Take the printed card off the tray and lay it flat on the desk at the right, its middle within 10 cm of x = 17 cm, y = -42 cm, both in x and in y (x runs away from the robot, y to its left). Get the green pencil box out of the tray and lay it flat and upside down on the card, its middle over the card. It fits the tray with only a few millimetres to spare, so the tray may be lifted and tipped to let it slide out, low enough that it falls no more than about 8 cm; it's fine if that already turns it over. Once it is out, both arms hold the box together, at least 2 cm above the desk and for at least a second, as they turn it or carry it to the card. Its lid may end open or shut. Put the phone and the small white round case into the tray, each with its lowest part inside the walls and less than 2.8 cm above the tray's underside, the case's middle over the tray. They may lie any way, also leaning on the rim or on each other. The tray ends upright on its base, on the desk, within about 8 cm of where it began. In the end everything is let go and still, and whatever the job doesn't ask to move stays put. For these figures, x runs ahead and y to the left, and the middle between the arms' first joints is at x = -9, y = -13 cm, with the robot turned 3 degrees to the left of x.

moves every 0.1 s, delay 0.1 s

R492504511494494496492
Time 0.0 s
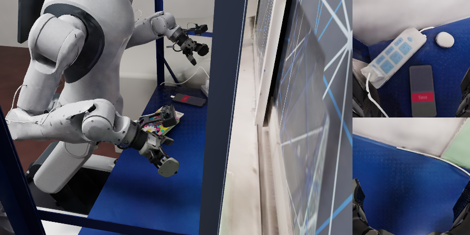C534 R500651425583555508510499401121e381641456 L532648591573559465454505412121e410637606

R483509521488488492492
R473517531485484490482
R468520536483482488487
R466521539483481489480e449455506
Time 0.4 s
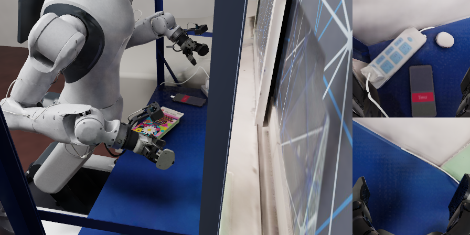C534 R493655435589543515529472409102e370634463 L532648591573559465454505412121e410637606

R465522542481479488487e446446483
R460526548478475488480e454445475
R458527551477474487486e466452476
R458526550478475488480e477462478
